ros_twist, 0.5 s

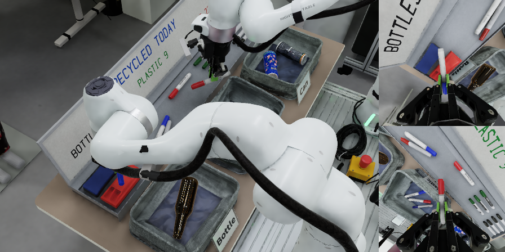R 522 -28 175, 3 9 -100, 75 -66 -4, 14. L 596 403 140, 0 1 -100, -71 -70 -1, 14. Camera 98 865 1199, 30 -52 -80, -86 -51 1

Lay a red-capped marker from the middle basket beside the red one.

right_twist: {linear: {x: 0.166, y: -0.028, z: -0.131}, angular: {x: 0.25, y: -0.18, z: 1.15}}
right_gripper: {position: 0.000}
left_twist: {linear: {x: 0.000, y: 0.000, z: 0.000}, angular: {x: 0.00, y: 0.00, z: 0.00}}
left_gripper: {position: 0.000}
